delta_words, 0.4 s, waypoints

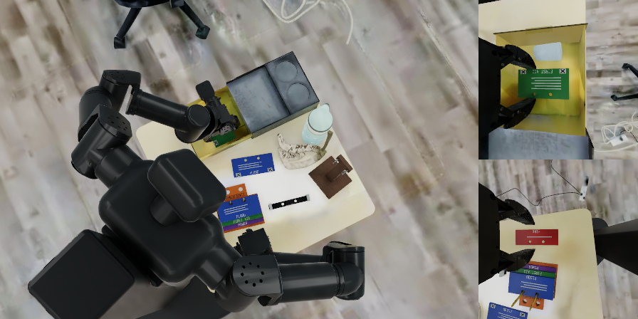R 41 1942 91, 1 100 0, -33 0 94, 65. L -61 1966 491, 0 100 0, 90 0 45, 78. Camera 1981, 0 98 20, 100 0 0

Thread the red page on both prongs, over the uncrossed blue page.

R right 0 tipaway 0 close 1 L down 3 near 2 tipaway 0 close 13
